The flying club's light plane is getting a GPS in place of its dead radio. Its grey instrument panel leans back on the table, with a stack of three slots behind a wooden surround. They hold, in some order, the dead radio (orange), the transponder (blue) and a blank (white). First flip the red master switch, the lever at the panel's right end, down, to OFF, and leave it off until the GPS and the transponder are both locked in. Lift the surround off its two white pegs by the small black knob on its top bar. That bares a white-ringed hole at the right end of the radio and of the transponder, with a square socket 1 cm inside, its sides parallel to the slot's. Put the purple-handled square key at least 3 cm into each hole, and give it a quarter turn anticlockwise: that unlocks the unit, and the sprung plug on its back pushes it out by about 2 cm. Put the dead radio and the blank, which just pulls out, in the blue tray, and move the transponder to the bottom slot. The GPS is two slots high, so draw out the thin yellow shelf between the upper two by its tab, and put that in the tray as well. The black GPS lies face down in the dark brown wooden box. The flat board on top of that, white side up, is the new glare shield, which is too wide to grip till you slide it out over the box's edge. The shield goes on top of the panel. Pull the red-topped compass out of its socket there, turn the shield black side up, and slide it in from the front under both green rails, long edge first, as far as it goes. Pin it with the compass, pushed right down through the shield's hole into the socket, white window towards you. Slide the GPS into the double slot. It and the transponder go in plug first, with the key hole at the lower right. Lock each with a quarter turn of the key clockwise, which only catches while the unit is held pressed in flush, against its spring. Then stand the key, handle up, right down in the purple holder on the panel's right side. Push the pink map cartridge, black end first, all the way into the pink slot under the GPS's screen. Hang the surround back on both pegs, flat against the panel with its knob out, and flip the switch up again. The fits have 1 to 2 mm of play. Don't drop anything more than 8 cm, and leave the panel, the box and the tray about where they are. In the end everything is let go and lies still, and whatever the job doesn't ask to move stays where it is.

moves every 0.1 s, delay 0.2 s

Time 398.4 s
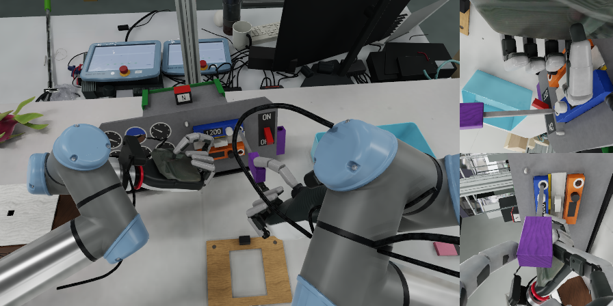C558 R517643324444524579499595470036 L488657360567484572527596496000

R502499497 L497499497
R502499497 L498499497
R501499497 L498499497
R501499498 L498499497
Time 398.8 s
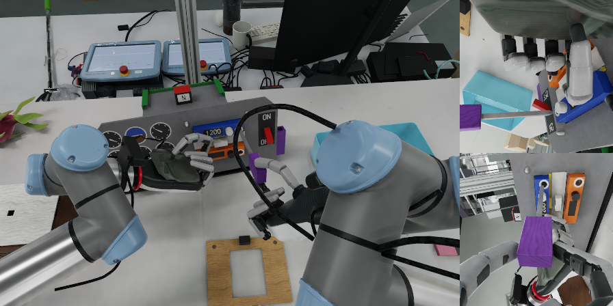C558 R517642324444524579499595470036 L487657359567484572527596496000

R501499498 L498499497
R500499498 L498499497
R500499498 L498499498
R500499498 L498499498
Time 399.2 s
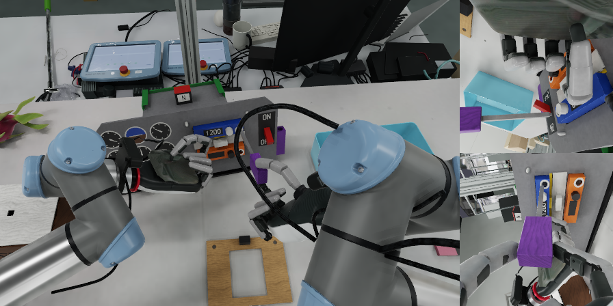C558 R517641323444525579499595470036 L486657358567484572527596496000

R500499498 L499499498
R500499498 L499499498
R500499498 L499499498
R500498498 L498499498
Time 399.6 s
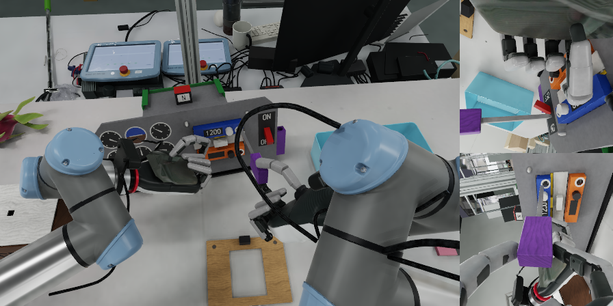C558 R518641323444525579499595470036 L486657358567484572527596496000

R500498498 L498499497
R500498498 L498499497
L499499498
hold
